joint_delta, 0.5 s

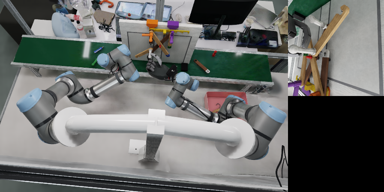R joints 39 -39 108 133 -96 81, 620 39 450, 79 35 50, 13 70 -70, 14, tips -36 113 197, -34 144 197, -24 122 123, -46 121 109, -64 115 91. L joints -53 -145 -96 94 121 -70, 646 192 303, 96 -16 -23, -25 -13 -96, 34, tips 40 105 197, 36 154 198, 26 121 119, 47 120 105, 66 113 87. Camera -203 24 1623, 40 3 -92, 8 -100 0

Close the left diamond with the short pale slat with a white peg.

R515503484517480496486t500500500i500500500m500500500l500500500 L500500500500500500504t500500500i500499500
